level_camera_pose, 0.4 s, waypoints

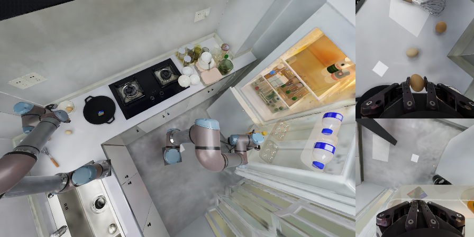R 651 997 -19, 21 94 -27, 67 6 74, 1. L -871 1020 229, -1 100 0, -92 0 40, 43. Camera 1114, 8 96 25, 100 -8 0
R663749245521594473567506574001 L282755307499600500408500540043

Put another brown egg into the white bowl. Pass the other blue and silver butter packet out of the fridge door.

R663749245520594473567506574000 L278749348499600500435500576002
